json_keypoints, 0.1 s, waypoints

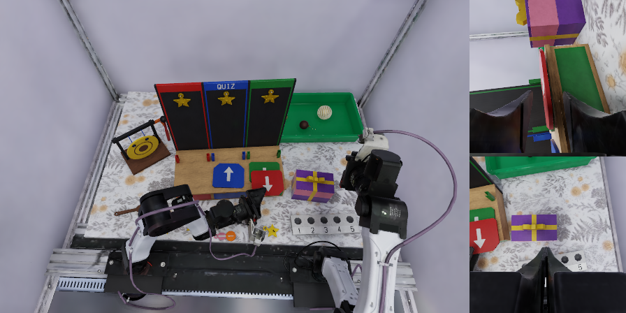R 227 -332 304, 82 -8 -57, -10 -99 0, 0. L 239 -109 84, 42 -90 -14, -6 13 -99, 40. Camera -148 -20 999, 51 1 -86, 4 -100 1
{"right": {"points": [128.9, -321.5, 372.7, 228.0, -321.6, 304.3, 225.9, -341.5, 304.2]}, "left": {"points": [189.3, -1.7, 101.1, 237.3, -105.6, 54.2, 241.2, -113.3, 113.8]}}

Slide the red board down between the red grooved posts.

{"right": {"points": [128.7, -321.2, 372.5, 227.8, -321.4, 304.1, 225.7, -341.3, 304.0]}, "left": {"points": [189.6, -1.5, 106.9, 237.6, -106.3, 65.3, 240.8, -112.6, 114.7]}}
